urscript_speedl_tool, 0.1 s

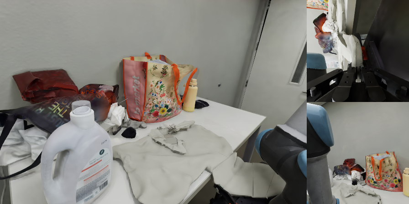R 593 436 491, -94 28 17, 28 96 -5, 4. Camera 446, 3 32 95, 100 -8 0

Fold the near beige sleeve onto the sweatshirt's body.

speedl(in_tool([0.010, -0.165, -0.026, -0.46, -0.15, 0.50]), a=5)
rq_move(254)
